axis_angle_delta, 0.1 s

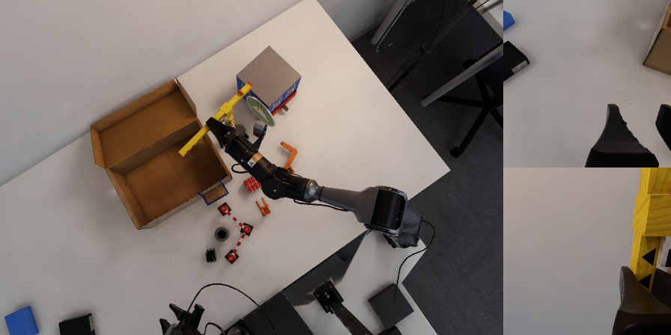R 528 11 286, 97 22 1, 1 1 -100, 14. L 189 373 208, 72 32 -62, 40 -92 -2, 35. Camera 270 65 1088, 13 -9 -99, -56 -83 0

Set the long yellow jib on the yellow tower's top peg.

right position: 0.1 0.1 -2.3; rotation: -0.42 0.91 0.02 1.5; gripper: 0.0
left position: 0.0 0.0 0.0; rotation: 0.95 -0.32 -0.06 0.1; gripper: 3.6
